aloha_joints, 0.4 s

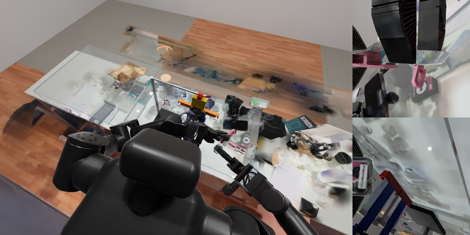R joints 36 -75 -1 -128 73 -11 0, 355 -170 105, 56 68 -48, -14 65 75, 49. L joints -34 17 -52 -109 -97 -38 -37, 427 -187 148, 48 -73 -49, 54 69 -49, 20. Camera 22 -66 894, 46 21 -86, 41 -91 0
[-0.598, 0.304, -0.914, -1.899, -1.690, -0.661, -0.648, 0.19, 0.633, -1.317, -0.026, -2.230, 1.269, -0.197, -0.005, 0.47]

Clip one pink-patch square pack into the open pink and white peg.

[-0.598, 0.304, -0.914, -1.899, -1.690, -0.661, -0.648, 0.00, 0.545, -1.340, 0.000, -2.196, 1.220, -0.231, -0.007, 0.37]
